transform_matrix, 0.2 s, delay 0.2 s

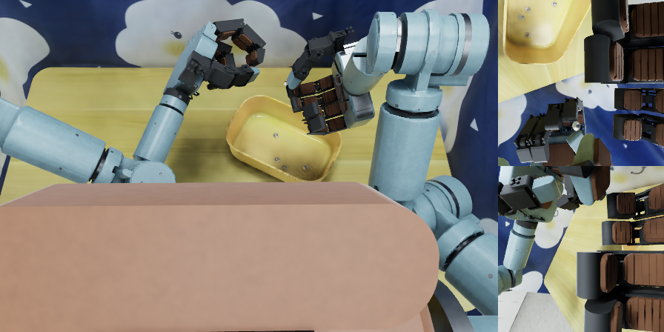R 439 -90 271, -1 98 -21, 2 21 98, 8, tips -69 -82 99, -70 -102 106, -45 -105 99, -14 -82 62, 5 -92 53. L 465 -41 301, -18 -89 -42, 98 -15 -11, 20, tips -72 82 100, -70 109 105, -48 122 106, -12 82 60, 8 91 52. Camera 8 -14 846, 44 -2 -90, -1 -100 1
right matrix: -1.000 0.017 -0.006 0.439 -0.003 0.213 0.977 -0.090 0.018 0.977 -0.213 0.271; gripper: 0.008; thumb: -0.069 -0.082 0.099; index: -0.070 -0.102 0.106; middle: -0.045 -0.105 0.099; ring: -0.014 -0.082 0.062; little: 0.005 -0.092 0.053
left matrix: -0.034 0.983 -0.179 0.465 0.431 -0.147 -0.890 -0.041 -0.902 -0.107 -0.419 0.301; gripper: 0.020; thumb: -0.072 0.082 0.100; index: -0.070 0.109 0.105; middle: -0.048 0.122 0.106; ring: -0.012 0.082 0.060; little: 0.008 0.091 0.052

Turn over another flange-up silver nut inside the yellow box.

right matrix: -0.999 0.045 0.006 0.440 0.013 0.157 0.988 -0.087 0.044 0.987 -0.157 0.278; gripper: 0.007; thumb: -0.069 -0.081 0.099; ring: -0.014 -0.081 0.062
left matrix: -0.035 0.982 -0.185 0.462 0.415 -0.154 -0.897 -0.051 -0.909 -0.108 -0.403 0.301; gripper: 0.021; thumb: -0.071 0.083 0.100; index: -0.069 0.108 0.105; middle: -0.048 0.121 0.106
